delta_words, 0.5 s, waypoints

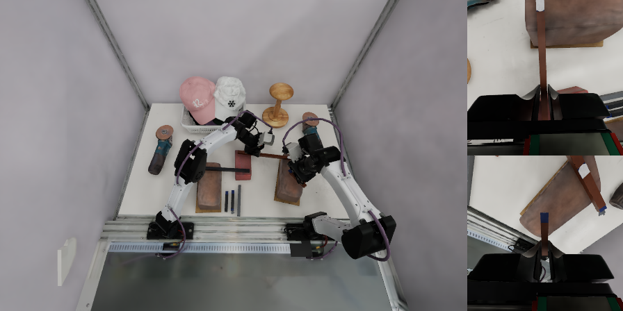R 269 806 360, -14 96 24, 82 -2 57, 14. L 114 877 532, 70 69 -16, -22 -1 -98, 14. Camera 964, -1 86 51, 100 1 0

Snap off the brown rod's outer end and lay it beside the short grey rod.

R left 176 down 22 near 70 tipaway 4 cw 33 tipleft 3 close 14 L left 3 down 5 near 1 tipleft 1 close 14
